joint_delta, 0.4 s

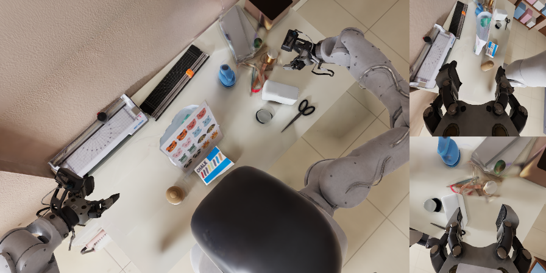R joints 18 16 -26 -87 -17 -37 32, 347 -581 139, 54 21 -81, 37 -93 0, 80. L joints 22 -22 -39 -98 -23 -40 -68, 409 192 341, 7 -79 -61, -91 -30 29, 79. Camera 187 18 1236, 15 -14 -98, -70 -72 0

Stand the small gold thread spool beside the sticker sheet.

R500476482547509503478499 L500500500500500500500501
